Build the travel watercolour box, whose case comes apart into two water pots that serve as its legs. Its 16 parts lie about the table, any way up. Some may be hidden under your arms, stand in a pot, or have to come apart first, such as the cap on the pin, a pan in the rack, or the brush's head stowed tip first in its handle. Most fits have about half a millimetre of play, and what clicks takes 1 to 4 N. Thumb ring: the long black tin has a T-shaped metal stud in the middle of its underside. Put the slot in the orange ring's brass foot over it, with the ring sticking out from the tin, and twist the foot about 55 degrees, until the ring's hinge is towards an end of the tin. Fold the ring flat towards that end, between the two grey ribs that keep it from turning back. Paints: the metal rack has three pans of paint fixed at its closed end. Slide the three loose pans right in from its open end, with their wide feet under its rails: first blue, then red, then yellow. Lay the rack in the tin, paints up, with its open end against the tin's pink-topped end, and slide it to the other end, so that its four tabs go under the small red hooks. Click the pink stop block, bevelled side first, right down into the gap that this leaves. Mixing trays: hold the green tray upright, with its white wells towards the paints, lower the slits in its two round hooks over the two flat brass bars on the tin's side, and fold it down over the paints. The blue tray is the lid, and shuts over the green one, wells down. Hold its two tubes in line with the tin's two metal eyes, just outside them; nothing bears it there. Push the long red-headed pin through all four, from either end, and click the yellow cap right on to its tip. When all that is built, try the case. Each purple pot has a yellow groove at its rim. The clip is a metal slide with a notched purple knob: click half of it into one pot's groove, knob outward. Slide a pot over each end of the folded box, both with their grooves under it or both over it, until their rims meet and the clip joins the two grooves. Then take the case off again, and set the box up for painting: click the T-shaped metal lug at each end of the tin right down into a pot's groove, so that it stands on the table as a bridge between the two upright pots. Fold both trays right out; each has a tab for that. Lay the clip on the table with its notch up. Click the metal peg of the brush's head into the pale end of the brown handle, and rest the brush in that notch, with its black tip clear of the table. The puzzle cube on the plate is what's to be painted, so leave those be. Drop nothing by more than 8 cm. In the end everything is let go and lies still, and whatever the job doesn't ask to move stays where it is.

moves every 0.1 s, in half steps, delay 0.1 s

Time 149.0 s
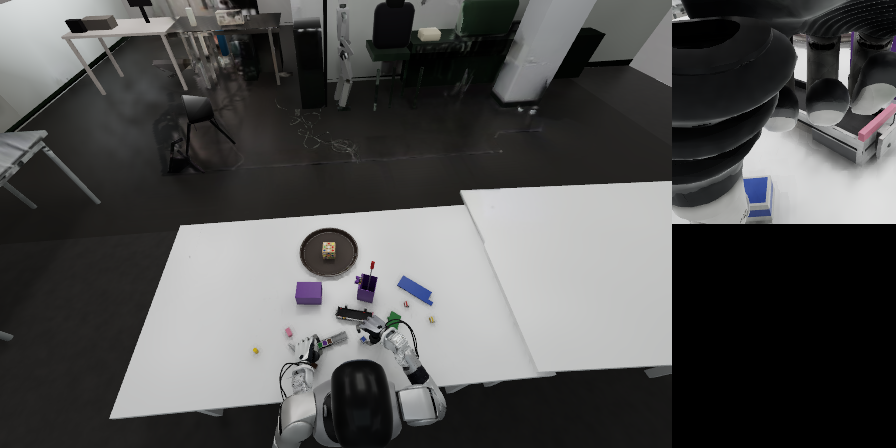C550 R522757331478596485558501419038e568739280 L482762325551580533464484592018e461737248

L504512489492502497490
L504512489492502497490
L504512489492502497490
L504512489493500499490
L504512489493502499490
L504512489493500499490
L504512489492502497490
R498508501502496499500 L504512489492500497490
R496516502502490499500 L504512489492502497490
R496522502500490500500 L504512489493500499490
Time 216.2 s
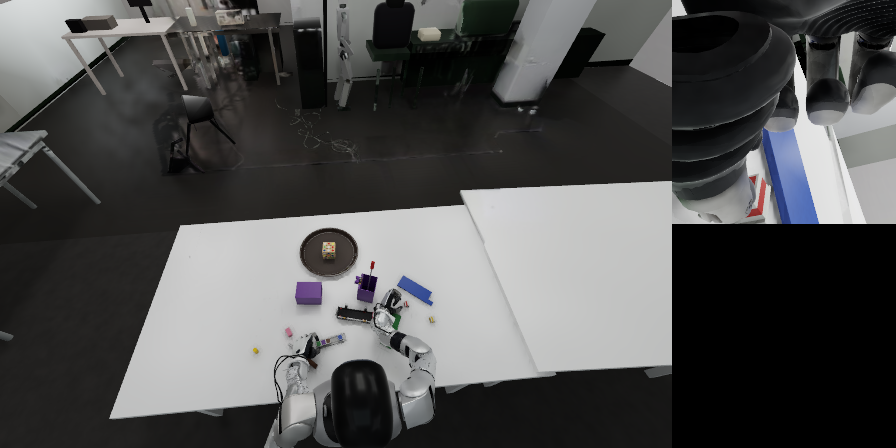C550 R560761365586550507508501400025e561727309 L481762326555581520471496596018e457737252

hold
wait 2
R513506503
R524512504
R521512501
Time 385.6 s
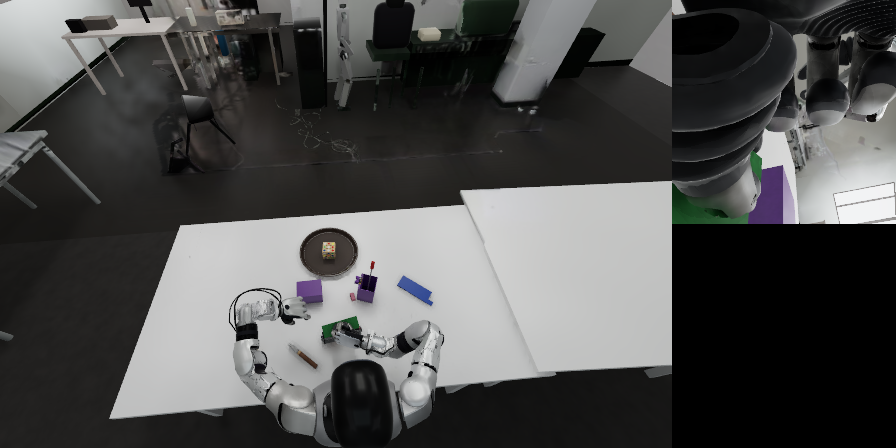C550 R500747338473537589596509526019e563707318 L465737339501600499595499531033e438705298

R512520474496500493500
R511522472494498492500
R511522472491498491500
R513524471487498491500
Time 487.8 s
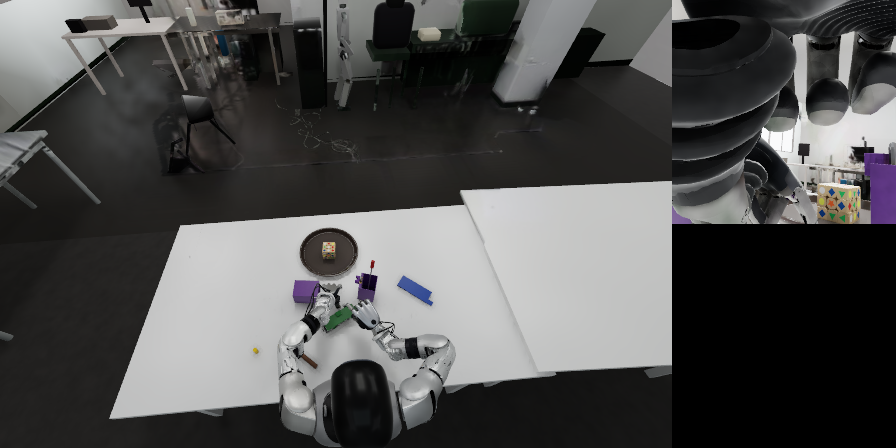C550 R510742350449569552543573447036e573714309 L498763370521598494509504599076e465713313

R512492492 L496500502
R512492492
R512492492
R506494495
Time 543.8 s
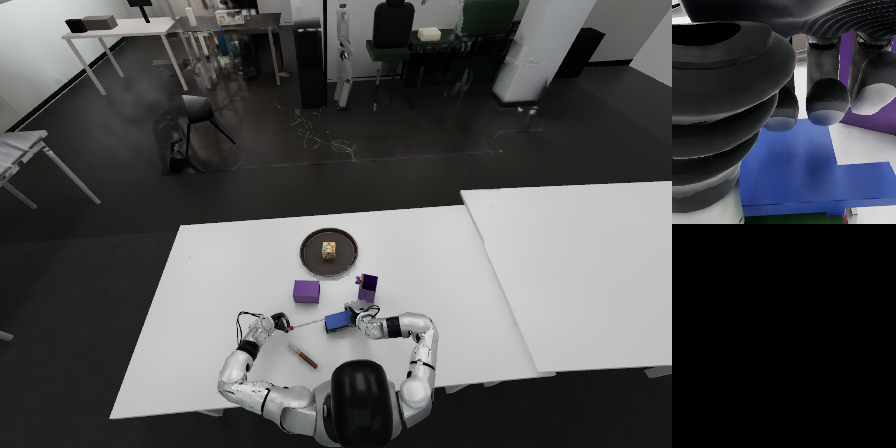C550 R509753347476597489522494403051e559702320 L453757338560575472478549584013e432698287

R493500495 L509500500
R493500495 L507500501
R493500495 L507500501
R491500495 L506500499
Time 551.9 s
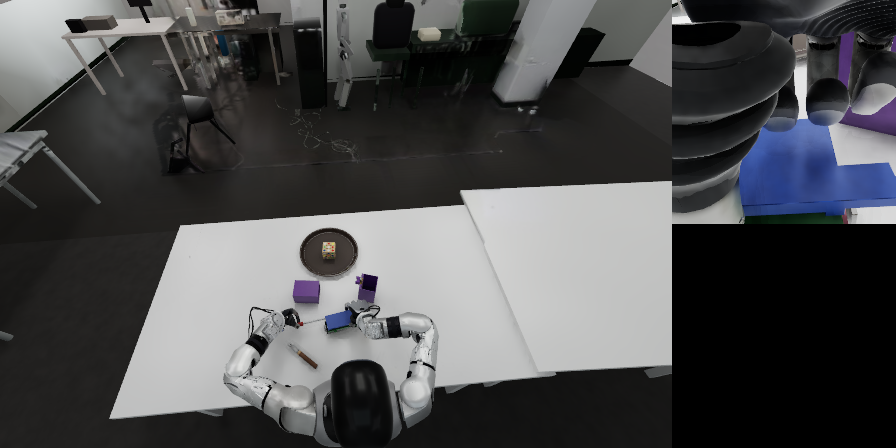C550 R509753347476597489522494403051e559702320 L463756342560575472480548585013e434700292

R492500497 L517504503
R492500497 L514504502
R495500498 L512504501
R495500498 L510504502
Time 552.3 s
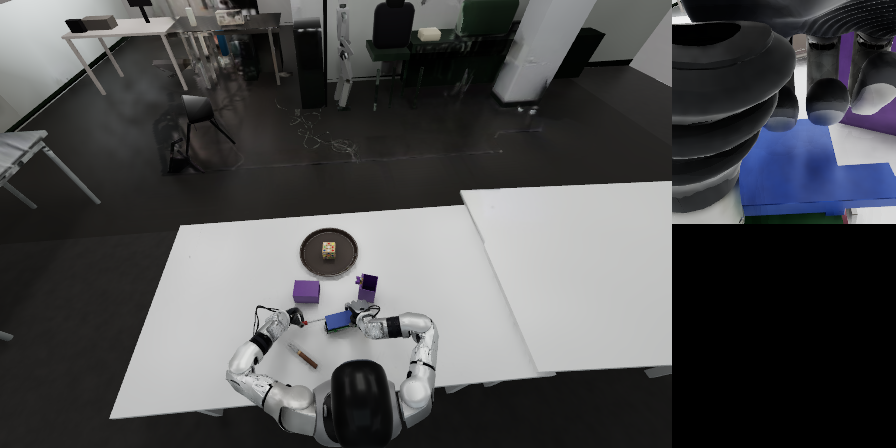C550 R509753347476597489522494403051e559702320 L466756343560575472479548585013e435701293

R492500497 L512504501
R492500497 L512504501
R492500497 L505504502
R492500497 L500504500
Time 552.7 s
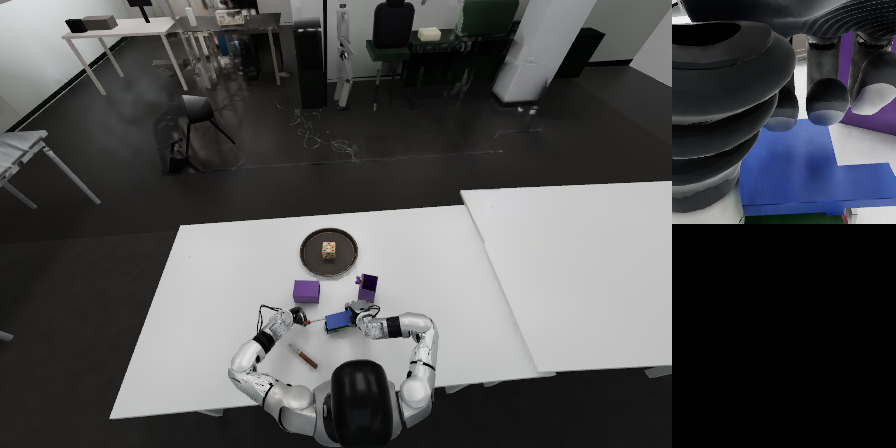C550 R509753347476597489522494403051e559702320 L469756343560575472479548585013e436701295

R492500497 L496504497
R495500498 L495504498
R495500498 L495504498
R492500497 L495504498
R492500497 L495504498
R492500497 L495504498
R492500497 L495504498
R492500497 L496502497
R495500498 L496504497
R495500498 L497502499
R492500497 L496502500
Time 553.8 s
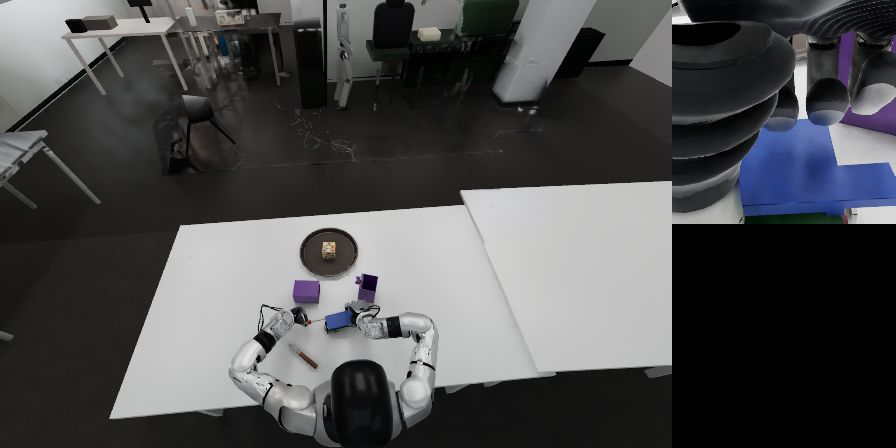C550 R509753347476597489522494403051e559702320 L470756343560575472479548585013e436702295

R492500497 L499504498
R492500497 L502508499
R492500497 L504506500
R492500497 L504506500
R493500499 L504506500
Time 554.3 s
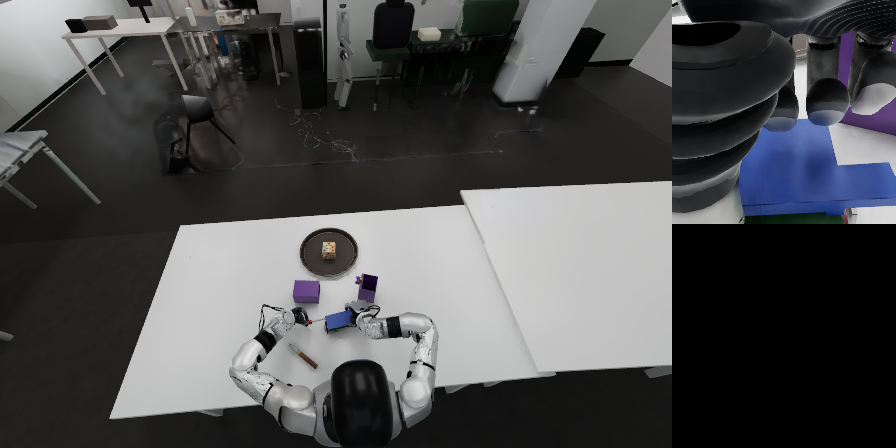C550 R509753347476597489522494403051e559702320 L470757344560575472479548585013e436702295

R493500499 L507504501
R492500497 L507504501
R492500497 L507502501
R492500497 L508502503
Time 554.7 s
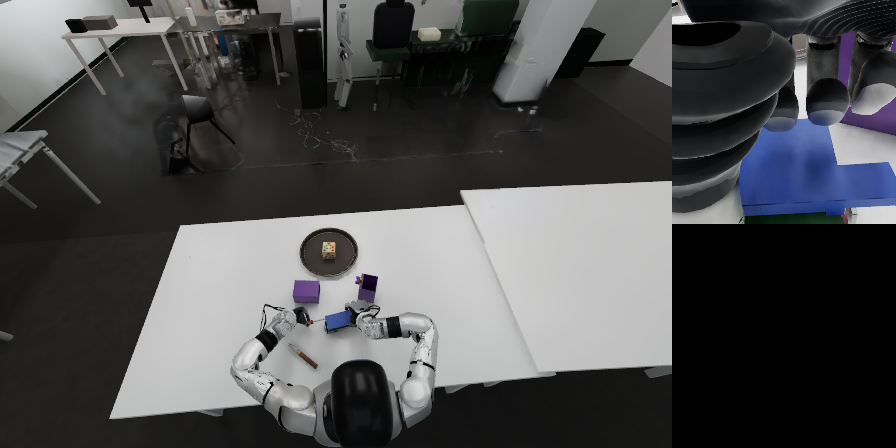C550 R509753347477597489522494403051e559702320 L471757344560575472479549585013e437702296

R492500497 L508502503
R493500499 L511500504
R495500498 L513500503
R492500497 L515500504
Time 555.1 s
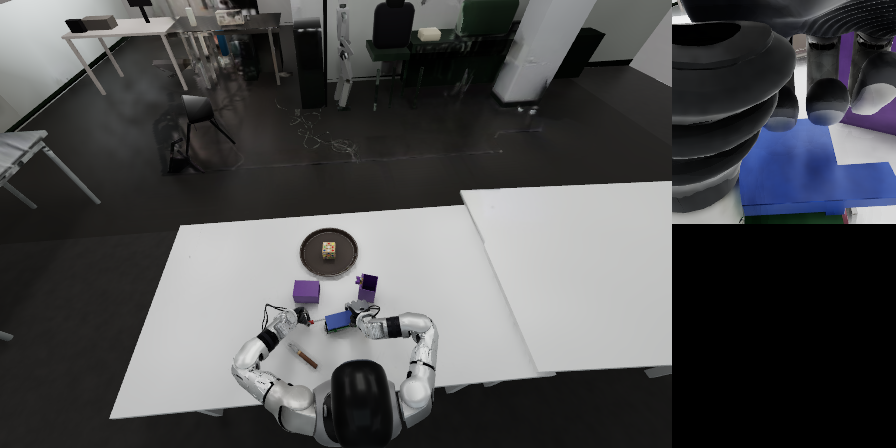C550 R509753347477597489522494403051e559702320 L472757344559575472478549584013e437702297

R492500497 L518500505
R492500497 L518500505
R492500497 L519498506
R492500497 L518498505
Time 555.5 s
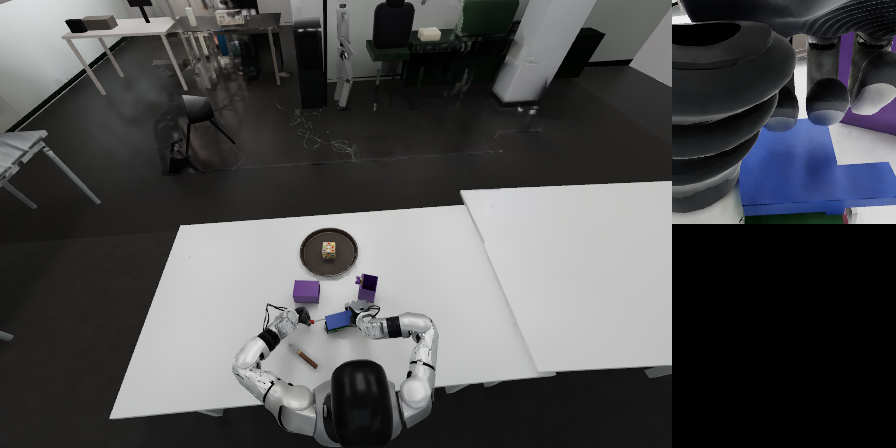C550 R509753347477597489522494403051e559702320 L472757344559576472476549584013e437703297

R492500497 L517498503503504496490
R492500497 L515498504503504496490
R492500497 L514498502503504496490
R495500498 L513498503503504496490
R495500498 L513498503503504496490
R493500499 L514498502503504496490
R492500497 L513498503
R492498497 L513498503
R495498498 L513498503
R495498498 L513498503
R492500497 L513498503
R492500497 L513498503
R493498499 L513498503
R495500498 L513498503
R495502498 L515498504
R494502496 L515498504
R493502495 L515498504
R496502496 L517496503
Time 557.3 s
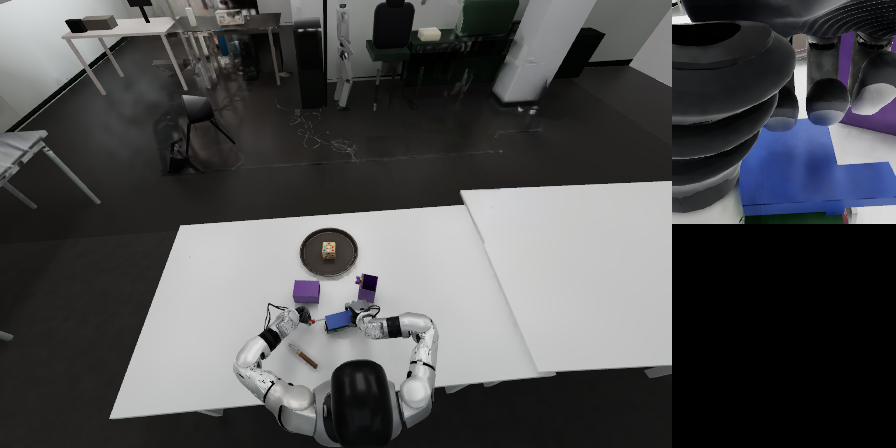C550 R510753347477597489522494403051e559702320 L473757344559576472476549584013e438703298

R496502496 L517496503
R494502496 L517496503
R492502497 L515496504
R494502501 L515496504
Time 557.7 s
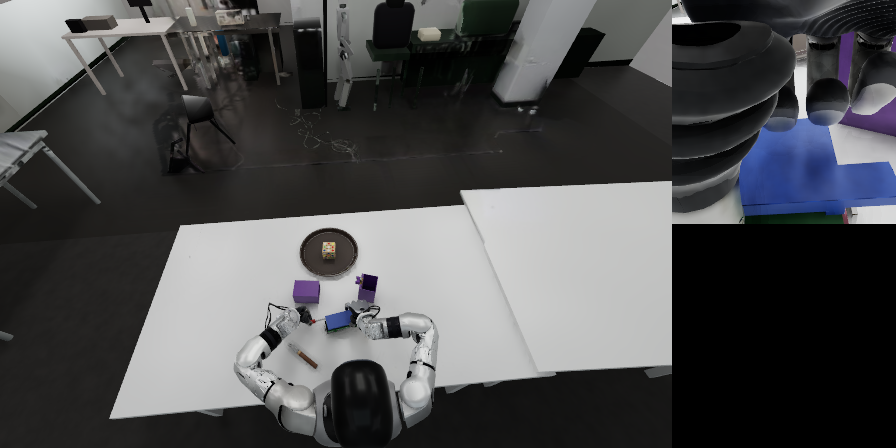C550 R510753347477597489522495403051e559702320 L473757345559576472476549584013e438703298

R495502503 L517496503
R495500503 L517496503
R494498501 L517496503
R495498498 L517496503
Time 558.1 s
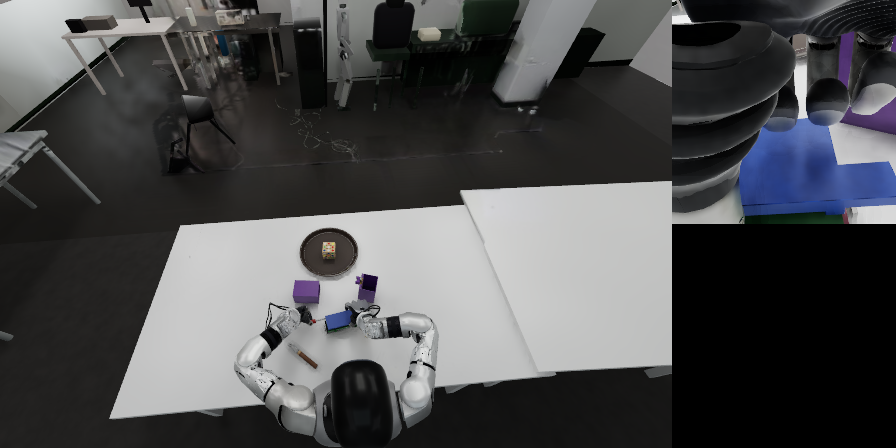C550 R510753347476596488522493403051e559702320 L474757345559576472476549584013e438703298

R495498498 L518496505503504496490
R495498498 L518496505503504496490
R496500496 L520496504502504495490
R494502496 L517496503502504495490
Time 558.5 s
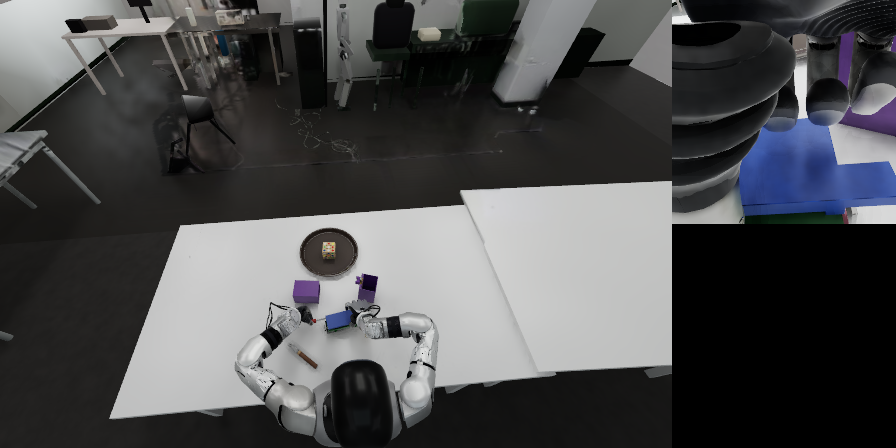C550 R510753348477597489522494403051e559702320 L474757345558576472476549584013e439703299

R492502497 L517496503502504495490
R494502496 L519496502502504495490
R495500498 L520496504502504495490
R495500498 L520496504502504495490
R494502496 L519496502502504495490
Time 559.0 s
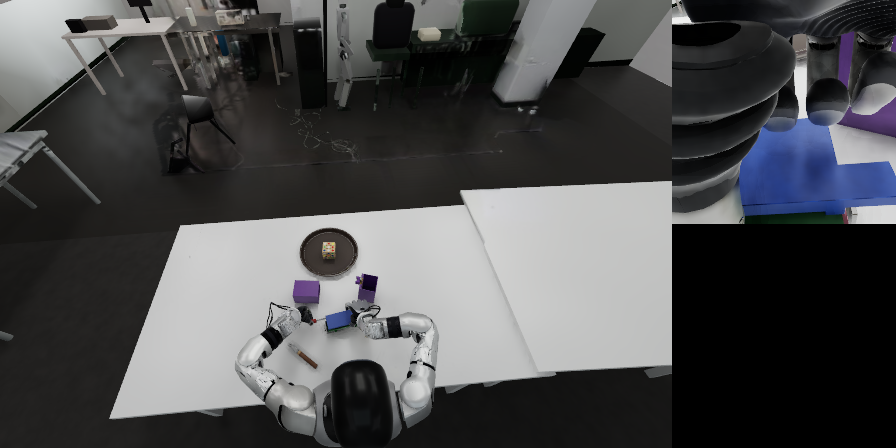C550 R510753348477597489521495402051e559702320 L474757345559576472476549584013e439703299

R492502497 L517496503502504495490
R492500497 L517496503502504495490
R492502497 L517496503502504495490
R492502497 L517496503503504496490
R492500497 L517496503503504496490
R492500497 L516496501503504496490
R492502497 L516496501503504496490
R494502496 L517496503502504495490
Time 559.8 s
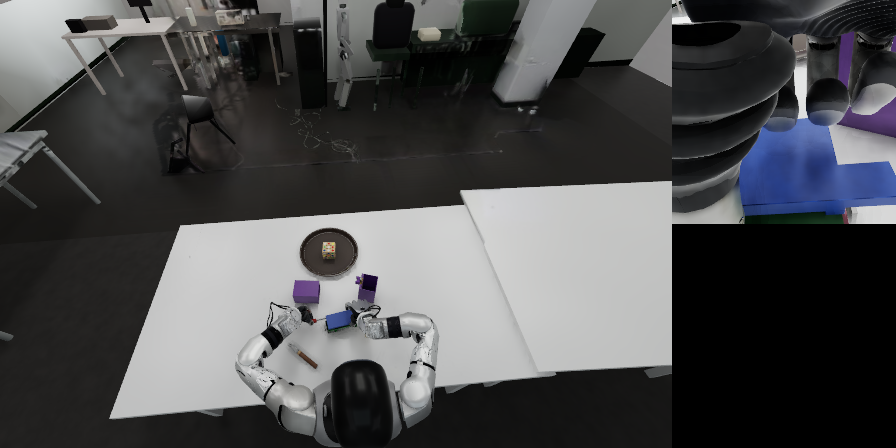C550 R510753348477597489521494402051e559702320 L474757345559576472476549584013e439703299

R492500497 L516496501502504495490
R492500497 L516496501502504495490
R492502497 L516496501502504495490
R492502497 L514496502502504495490
R492504497 L513496503502504495490
R492504497 L512498505502504495490
R492504497 L512498505503504496490
R492504497 L512498507503504496490
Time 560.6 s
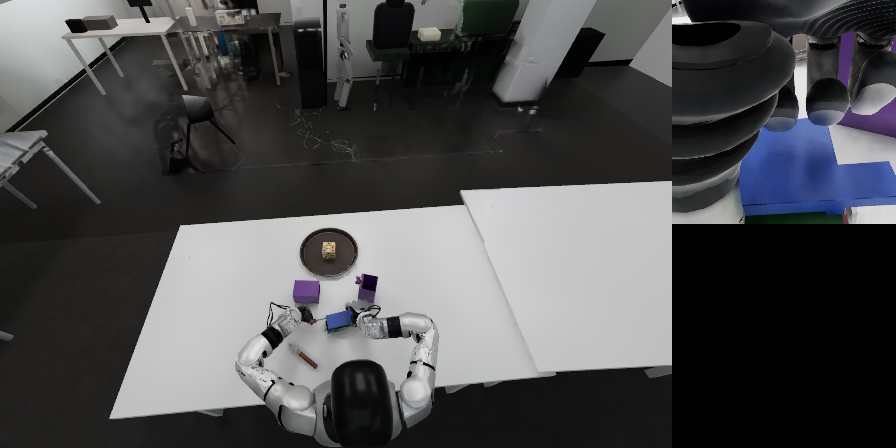C550 R510753348477597489521494402051e559702320 L475757345559576472476550583013e439703299

R492506497 L514496506504504496490
R491506495 L516496505504504496490
R493506495 L519496506505504497490
R491506495 L521496505505504497490
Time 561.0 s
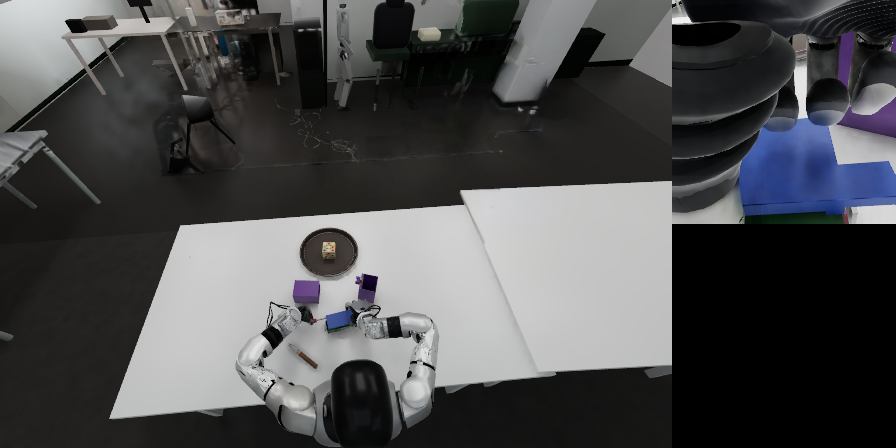C550 R510753348477597489521495402051e559702320 L475757345559575472476550583013e439703299

R490506498 L521496505505504497490
R492506497 L522496505504504496490
R491506495 L523496506503504496490
R490504494 L525496505503504496490
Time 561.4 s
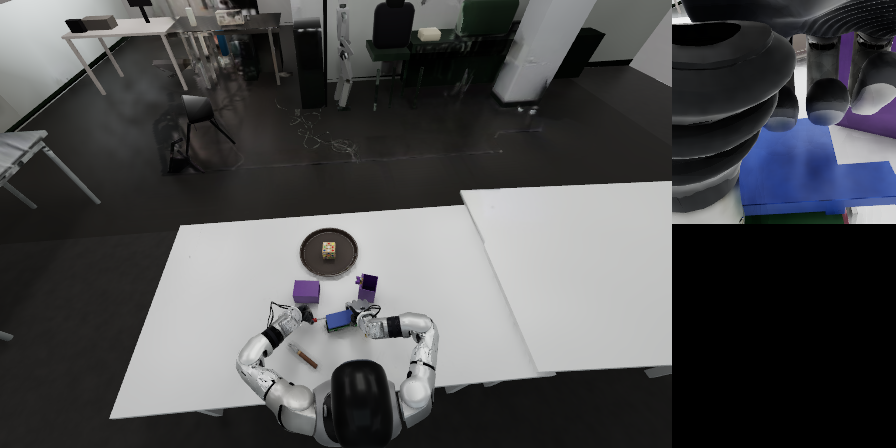C550 R510753348477597490521495402051e559702320 L475757346559576473475549583013e439703299

R492504493 L524496504503506496490
R490504494 L521496503504506494490
R490504494 L521496503504506494490
R490504494 L521496503504506494490
